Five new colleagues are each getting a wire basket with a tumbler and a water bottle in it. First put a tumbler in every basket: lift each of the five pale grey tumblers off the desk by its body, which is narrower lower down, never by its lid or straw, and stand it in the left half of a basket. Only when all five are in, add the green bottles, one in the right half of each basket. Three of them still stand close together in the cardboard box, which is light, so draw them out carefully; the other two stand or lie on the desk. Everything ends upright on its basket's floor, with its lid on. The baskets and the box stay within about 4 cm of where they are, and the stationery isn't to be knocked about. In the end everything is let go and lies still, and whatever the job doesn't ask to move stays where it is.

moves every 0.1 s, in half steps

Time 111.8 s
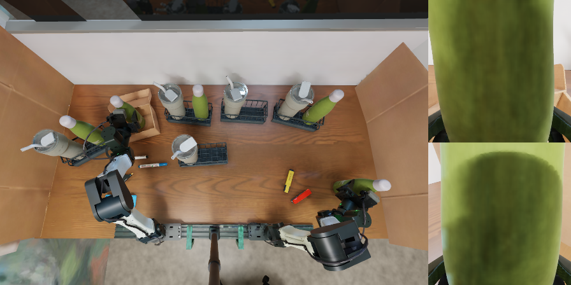C574 R654711259569518570572500430069 L397711345494526596600500506069

R499386519508494482490 L502360512520498503490
R492384527508488482490 L502336512523498505490
R467394548508480485490 L504306511527498508490
R446400564508474485490 L505290509530498509490
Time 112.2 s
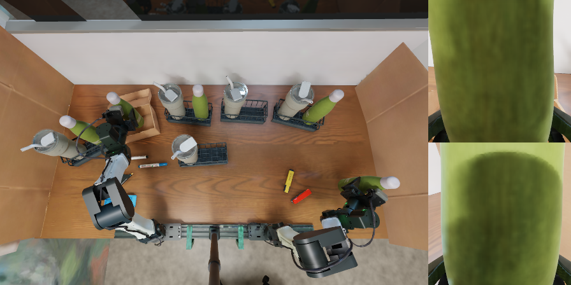C574 R652700262567516573574499433069 L398702345494528596600499506069

R425404584508466486490 L506294506527498508490
R416406592508466486490 L508306502527498508490
R410412594509466488490 L519326497524498507490
R408416591509468488490 L529340491523498505490
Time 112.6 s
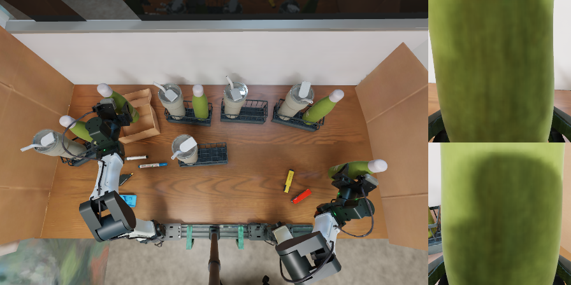C574 R637693276552516584585499448069 L398687344494527596600500507069

R413420586509472491490 L552352483523500505490
R413420584509474491490 L568356479523500505490
R413418584511476492490 L587362466523500504490
R415418583511478492490 L597378456519500501490
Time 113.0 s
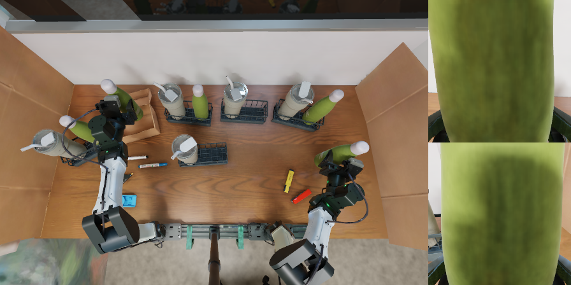C574 R621688291536517592593499464069 L409675341496524597600501504069

R414420581511478494490 L606398447515498499490
R413420579511478494490 L611418444512498498490
R413418579512478493490 L609426445511496496490
R412416580513478495490 L606430447511494496490
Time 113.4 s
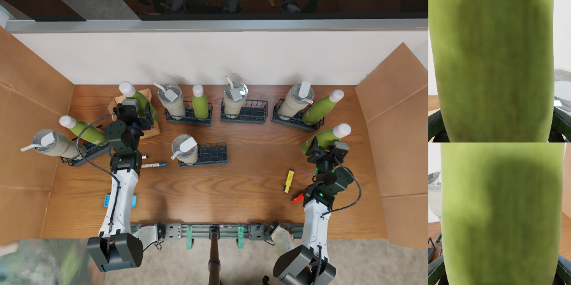C574 R605682304521517596598499479069 L430669334500524597600501499069

R412422580512480498490 L599430453511494496490
R412432580511480499490 L595432457511492496490
R413440579509480500490 L593436465513492495490
R413440579512480500490 L591438471512492493490
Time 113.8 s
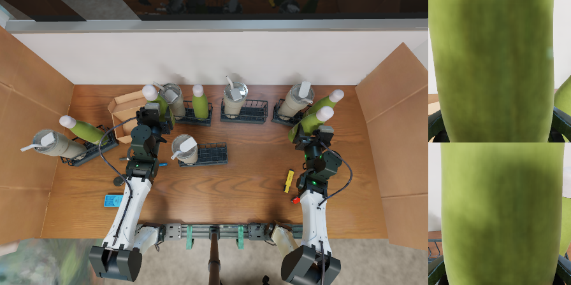C574 R589676317507517598600499493069 L450667329504526597600502496069

R415438578514480501490 L592438477512492493490
R414440576516482500490 L591432480514490492490
R416440575520482498490 L593424486520490491490
R415438574522482499490 L592428489519490489490
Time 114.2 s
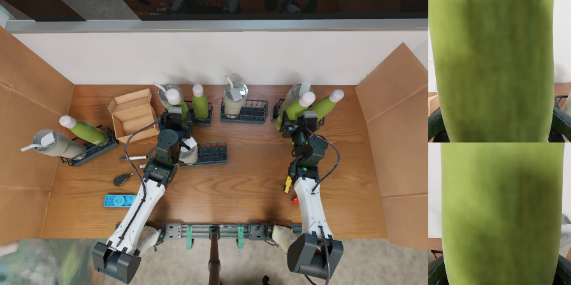C574 R574672329494514599600499506069 L469666326506526596600503493069

R417442573522480499490 L588444482518488488490
R413448575523480501490 L586446474517488486490
R415458574523478501490 L578444455521488484490
R416468571522478499490 L570442444523488480490
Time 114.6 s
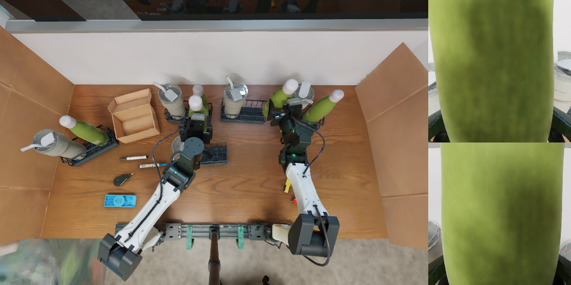C574 R560670341483506598598497517069 L486666320509522597600502491069

R433484561521480500490 L556448426524488478490
R444494551520480498490 L541470412519488481490
R461506537512484500490 L519484401517488481490
R471514527504486500490 L505474397523486479490
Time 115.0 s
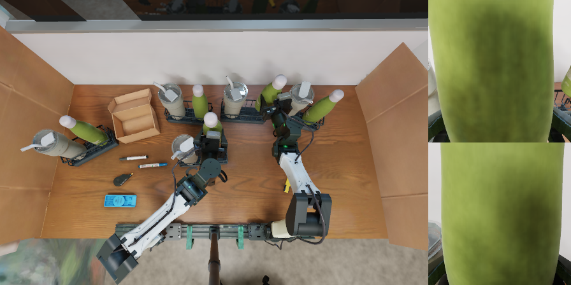C574 R555677349477504597597496523069 L498668307511515598599498489069

R477504520504490500490 L490474407523486476490
R479492516507492501490 L484482420520484478490
R482474512512492500490 L481500449514486483490
R481464508513492500490 L486508466509486491490
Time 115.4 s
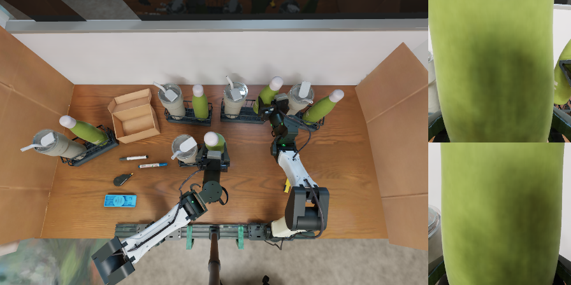C574 R554682350476507597597497524069 L499670296510506599599492491069

R481458508513492500490 L491510484504490495490
R481458508513494500490 L501514493500492500490
R483458507513494500490 L504514498498494501490
R483460507513494500490 L505510497
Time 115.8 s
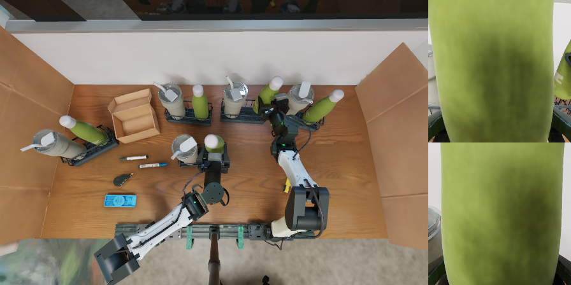C574 R554682351475507597597497525069 L499674296507507600600494493069

R483462507513494500490 L503498496
R483462507512494500490 L500492496503496496490
R483462507512494500490 L499490494504496495490
R483462507512494500490 L499488494503496494490
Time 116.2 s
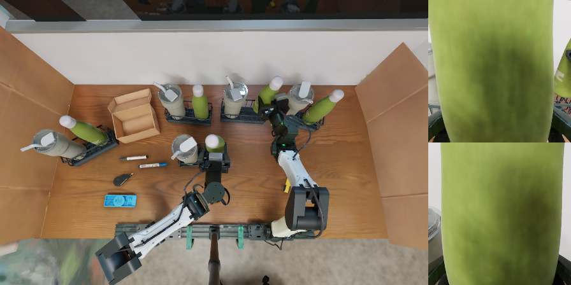C574 R554682351475507597597497525069 L500675296507507600600494494069

R483462507512494500490 L499488494503496496490
R483462507512494500490 L499488494
R483462507512494500490 L499488494
R484468504511494499490 L499488494
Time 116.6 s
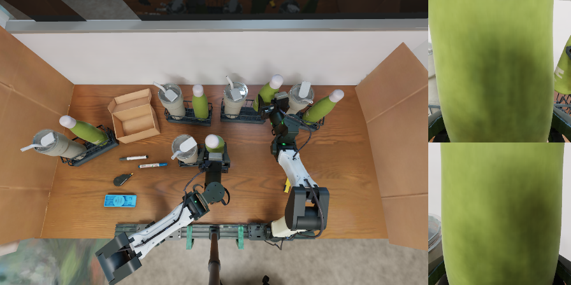C574 R553679351474503597597496526069 L500675296506507600600494494069

R488482502506496499490 L499488494
R494496501 L499490494
L498490496
L499490498
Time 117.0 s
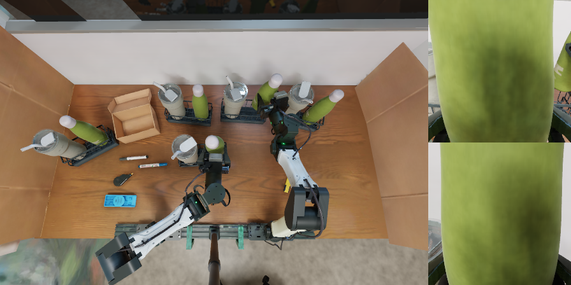C574 R552677351473502596596496527069 L500675295505507600600495495069

L499490498
L499490498
L500490500
L500490500
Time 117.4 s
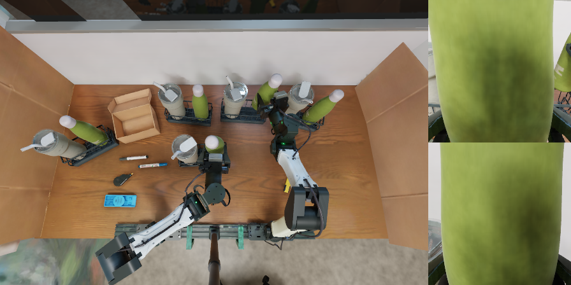C574 R552677352473502596596496527069 L499675295505507600600495495069

L502490499
L502490499
L502490499
L502490499
L502490499
L500490500
L500490500
L500490500
L500490500
R500520504496500500490 L505508502499500503490
R500540509492500498490 L512526505496500509490
R499556510489500497490 L517540507493502513490
R499562510486500496490 L518552508491502516490
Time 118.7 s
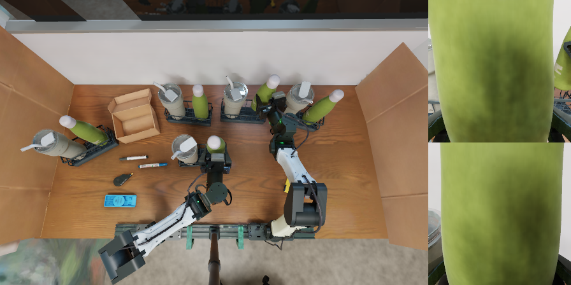C574 R552683353473506596596496527069 L501679296505509599600498495069

R499558507487500498490 L515550508492502515490
R501554506488500500490 L515550508492500515490
R501554506488500500490 L511550508491500512490
R503554505488500500490 L507548508490498508490
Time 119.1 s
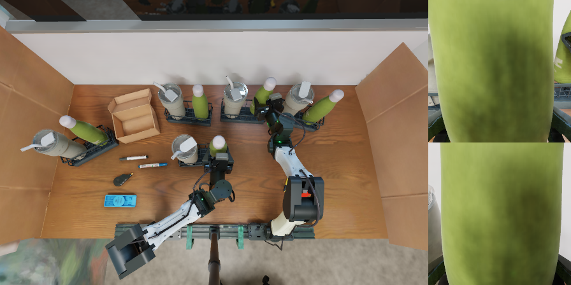C574 R552692355473512595596497528069 L503686297504514599600505495069

R502554504488500500490 L502544508490496503490
R502554504489500501490 L500544509491496500490
R502552504491500500490 L500542512492496498490
R501548502491500500490 L499540510494494497490
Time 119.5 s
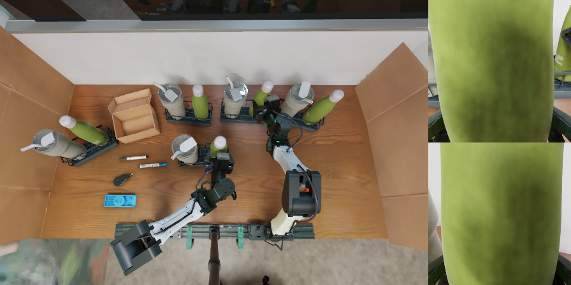C574 R552700356473516595596498528069 L504693297503518598600506496069

R502536499493500499490 L498532508495496498490
R501528497494500501490 L498530508495496498490
R501530497494500501490 L495526507
R503534496491500500490 L495528507496496500490
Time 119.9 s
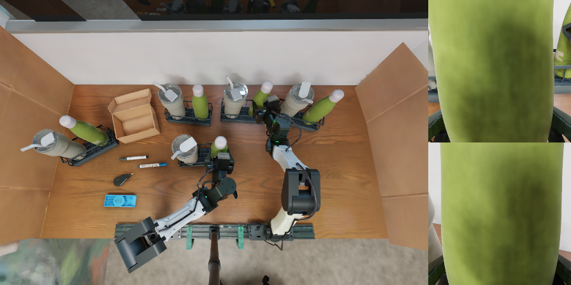C574 R552701356473516595596498528069 L504696298503520598600506496069

R503536496491500500490 L493526508
R502536495491500500490 L493524508
R502536495489502501490 L495526507496496502490
R502536495489502501490 L492528507495496503490
